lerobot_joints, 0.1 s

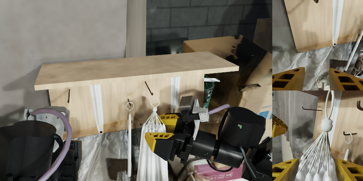R joints 54 83 23 68 -8 -3, 213 27 126, 46 88 15, 88 -47 7, 44. L joints -53 16 29 -33 -36 -11, 192 222 130, 93 -24 -26, -25 -97 -1, 29. Camera -268 158 478, 88 -17 -45, -19 -98 0
{"right_j1.pos": 54.1, "right_j2.pos": 83.0, "right_j3.pos": 22.9, "right_j4.pos": 68.3, "right_j5.pos": -8.1, "right_j6.pos": -3.4, "right_grip.pos": 47, "left_j1.pos": -52.7, "left_j2.pos": 15.5, "left_j3.pos": 29.0, "left_j4.pos": -32.9, "left_j5.pos": -36.1, "left_j6.pos": -11.3, "left_grip.pos": 31}

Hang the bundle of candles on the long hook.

{"right_j1.pos": 54.1, "right_j2.pos": 82.8, "right_j3.pos": 23.0, "right_j4.pos": 68.3, "right_j5.pos": -7.9, "right_j6.pos": -3.4, "right_grip.pos": 0, "left_j1.pos": -52.7, "left_j2.pos": 15.5, "left_j3.pos": 29.0, "left_j4.pos": -32.9, "left_j5.pos": -36.1, "left_j6.pos": -11.3, "left_grip.pos": 32}
